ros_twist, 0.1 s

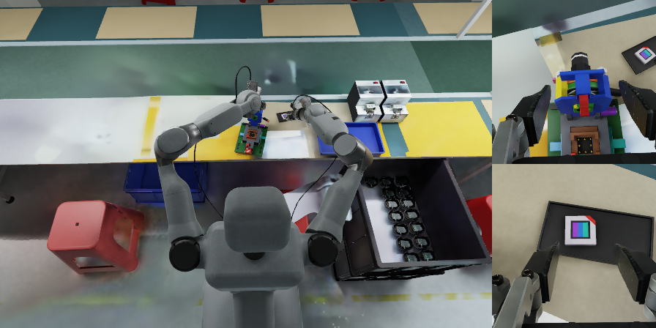R 793 -241 51, 57 21 -79, 35 -94 1, 51. L 728 -38 220, 59 -12 -80, -22 -98 -1, 60. Camera -160 26 1257, 47 -1 -88, -2 -100 0

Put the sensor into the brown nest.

right_twist: {linear: {x: 0.020, y: 0.011, z: -0.053}, angular: {x: -0.01, y: 0.03, z: 0.00}}
right_gripper: {position: 0.047}
left_twist: {linear: {x: 0.000, y: 0.000, z: 0.000}, angular: {x: 0.00, y: 0.00, z: 0.00}}
left_gripper: {position: 0.060}
